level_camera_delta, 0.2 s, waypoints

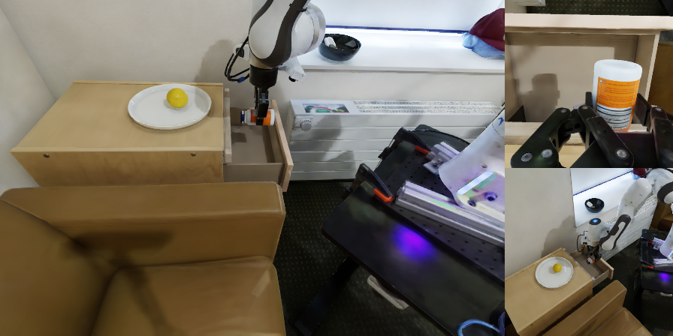R 47 432 639, -1 100 0, 6 0 -100, 49. Camera 654, 5 72 69, 100 -6 0

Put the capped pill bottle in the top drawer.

R494602519500497499460
